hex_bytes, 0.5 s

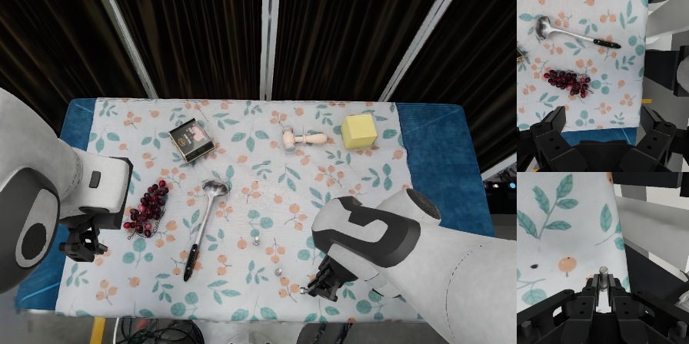R 134 810 56, -43 83 -34, -25 -48 -84, 10. L -249 562 143, -1 100 -3, -4 -3 -100, 85. Camera 869, 1 92 38, 100 -1 0

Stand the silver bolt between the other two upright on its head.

7CC8137D87DE949C6DFFF800800800800800800004
